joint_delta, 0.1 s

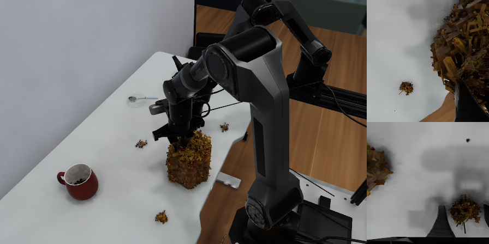R joints 40 139 -69 -1 17 3, 340 -62 19, 14 11 -98, 59 -81 0, 52. L joints -29 108 -54 2 39 9, 277 152 165, 1 0 -100, -66 -75 0, 20. Camera 39 618 780, 31 -64 -71, -90 -43 0

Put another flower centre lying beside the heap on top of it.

R505509496494496506501 L506508489499502507498
